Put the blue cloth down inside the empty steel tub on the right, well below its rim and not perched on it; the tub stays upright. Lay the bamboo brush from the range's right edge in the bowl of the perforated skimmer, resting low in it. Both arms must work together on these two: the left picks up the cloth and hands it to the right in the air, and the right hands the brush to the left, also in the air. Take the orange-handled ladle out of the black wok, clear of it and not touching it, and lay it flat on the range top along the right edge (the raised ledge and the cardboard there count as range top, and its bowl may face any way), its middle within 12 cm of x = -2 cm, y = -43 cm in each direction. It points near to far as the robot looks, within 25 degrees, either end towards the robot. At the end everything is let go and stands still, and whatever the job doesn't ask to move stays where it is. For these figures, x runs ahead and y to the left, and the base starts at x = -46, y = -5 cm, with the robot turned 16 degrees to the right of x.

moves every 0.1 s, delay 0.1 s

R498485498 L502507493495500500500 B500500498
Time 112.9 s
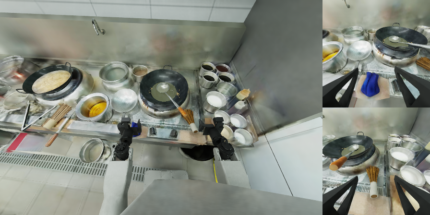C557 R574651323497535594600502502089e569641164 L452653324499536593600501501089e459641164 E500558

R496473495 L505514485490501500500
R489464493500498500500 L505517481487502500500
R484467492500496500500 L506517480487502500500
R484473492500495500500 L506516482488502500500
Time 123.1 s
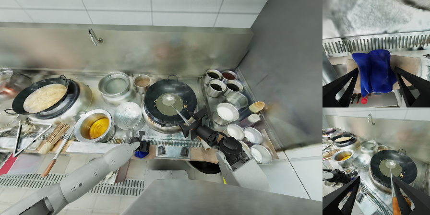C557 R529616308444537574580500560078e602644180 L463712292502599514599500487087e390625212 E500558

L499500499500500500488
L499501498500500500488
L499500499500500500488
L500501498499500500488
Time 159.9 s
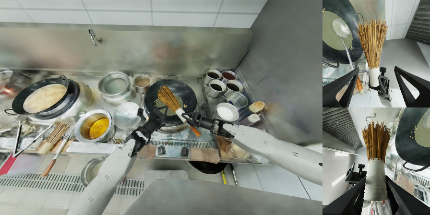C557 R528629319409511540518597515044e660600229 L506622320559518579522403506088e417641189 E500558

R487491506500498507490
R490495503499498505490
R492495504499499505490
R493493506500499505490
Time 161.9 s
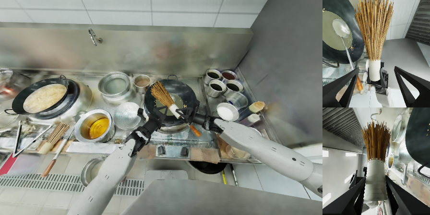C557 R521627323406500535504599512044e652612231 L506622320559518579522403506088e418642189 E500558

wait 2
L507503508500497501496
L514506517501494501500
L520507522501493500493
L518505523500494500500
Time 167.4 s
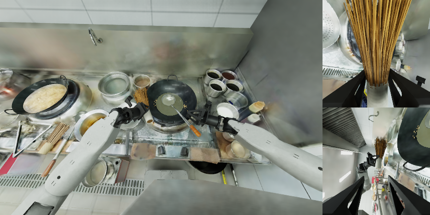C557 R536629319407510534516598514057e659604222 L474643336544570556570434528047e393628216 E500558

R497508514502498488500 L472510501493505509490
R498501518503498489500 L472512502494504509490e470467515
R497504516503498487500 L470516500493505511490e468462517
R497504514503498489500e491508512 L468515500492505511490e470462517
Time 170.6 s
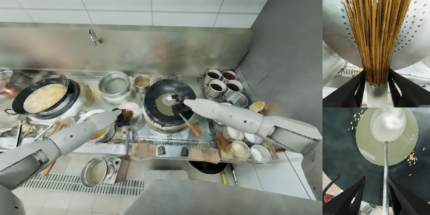C557 R529674353481594528590505543053e629604278 L427708333499600506599500515047e380603247 E500558

R501495512503500497500e498481516 L498501508
R499502505501500497500e497478518 L498503506
R498500506500499497500 L499505502
R498490512 L499504500500499501519e500495506
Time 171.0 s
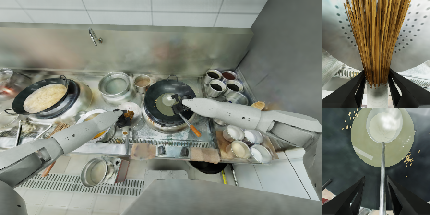C557 R530676355485594530590500544053e628599282 L427709335500600507599499515047e380603248 E500558

R498490509 L498502500500499501519e499494505
R500496503 L497498503500499501518
L498495505
L497499500
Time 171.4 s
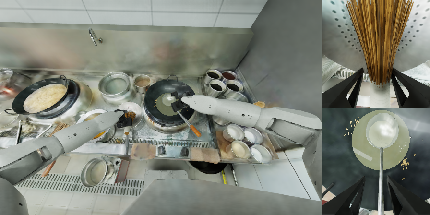C557 R529673358485594531590500544053e627598284 L428710335499600507599500515065e381602250 E500558

L497500499
hold
hold
hold
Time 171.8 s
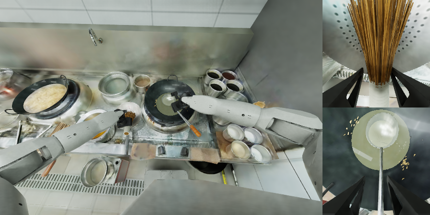C557 R530673358485594531590500544053e626598284 L427710335499600507599500516065e380601249 E500558

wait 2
R501509507501502500495 L501485497502501500500
R502519514501503500495 L502470494504502500500
R502516511 L501474495504501500500
R499515506e494495507 L497473496504501501500
R498514507500501501500e493494508 L498469495505501501500
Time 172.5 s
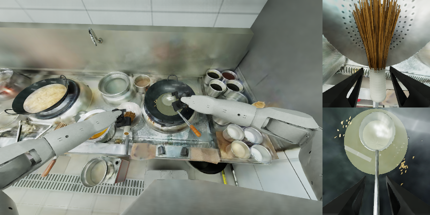C557 R531680361486594532591500542048e624599285 L427701334498599511599501515065e375597246 E500558

R500513514 L505460492506503500500
R498507515 L500460494506502500500
R497506510 L498465496505501501500
R497506506 L498471496504501501500
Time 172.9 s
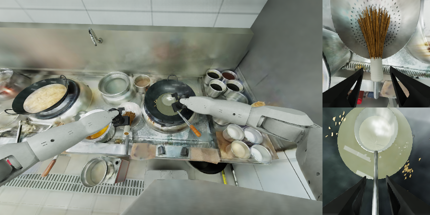C557 R531685365486594533592500540048e622599287 L429687330498598519599500511065e370590241 E500558

R497506503 L500477496503501500500
R498504502 L501483497
R498504502 L501486498502501500500
R497505501 L501487499
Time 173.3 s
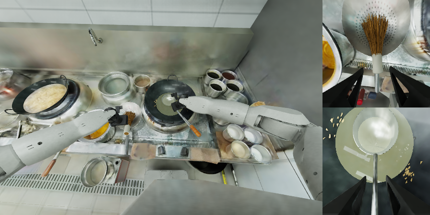C557 R531686367486593533592500540048e620600288 L429681329499598521599499511065e368586239 E500558

R497505501 L501487500502500500500e496488500
R497505500 L499488501502500500500e496488500
R497505500 L499487502
R498505501 L500488502502501500500
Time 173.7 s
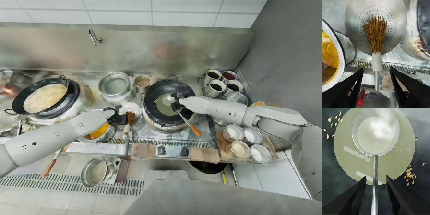C557 R530688368486593533592499540048e619600288 L429677329498597523599500510065e366583238 E500558

R498505501 L501491498502501500500
R498503500 L501494499
R498501499500501500460e499505497 L500496500
R498501498500501500460e499504497 L500498500
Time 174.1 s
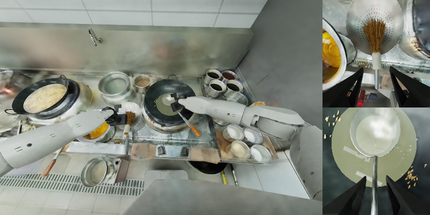C557 R530689368486593533592500540034e618601288 L429676328498597524600499509065e366582238 E500558

R498502497500500500466
R499501498500500500486
R499501498500500500487 L499498501
R500501499500500500487
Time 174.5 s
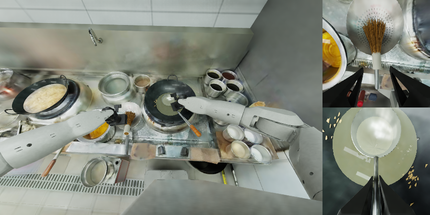C557 R530689368486593533592500539014e618602288 L429675328498597524600499509065e366582237 E500558

R500501498500500500487
R500500498
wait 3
R500484500502500501490
R500467500505500502490
R499450502507500504490
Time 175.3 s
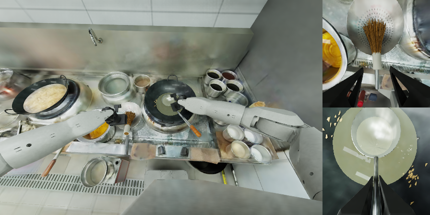C557 R529688365486593534591499541014e620601287 L429675328498597524600499509065e366582237 E500558

R502438510509500504490
R505430513511501504490
R507429510511502504490
R515446498508502504490
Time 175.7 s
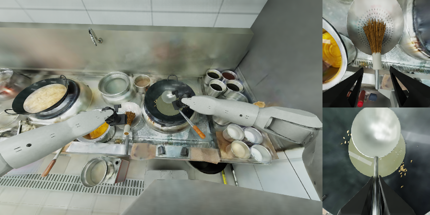C557 R530669364482589543592500540014e629596283 L429675328498597524600499509065e366582237 E500558

R522464488505502503490
R526474485504503501490
R529482484503504500490
R527487483503504501490
